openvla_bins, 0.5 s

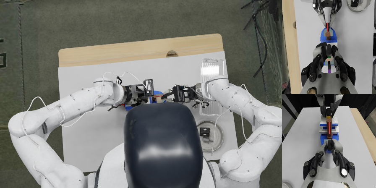R 103 14 1545, -93 15 32, -10 -98 17, 11. L 15 17 1503, 64 9 76, 7 98 -18, 13. Camera 1625, 0 -16 -99

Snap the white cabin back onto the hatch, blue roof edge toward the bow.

128 128 128 128 128 128 0 128 130 139 128 128 128 0
